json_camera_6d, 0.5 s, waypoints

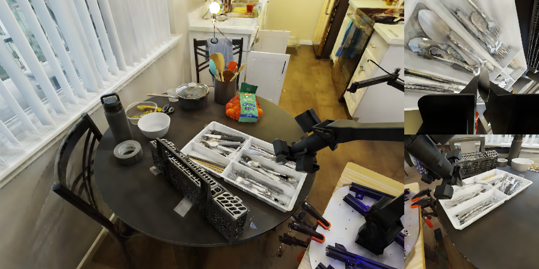R 297 99 815, -48 48 73, -88 -26 -40, 3. Camera 721, -2 -76 -65
{"arm": {"position": [0.297, 0.099, 0.815], "rotation": [0.002, 0.837, -0.548, -0.876, -0.263, -0.404], "gripper": 0.003}}

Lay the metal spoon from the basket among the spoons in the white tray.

{"arm": {"position": [0.302, 0.105, 0.815], "rotation": [0.127, 0.864, -0.486, -0.862, -0.146, -0.485], "gripper": 0.000}}
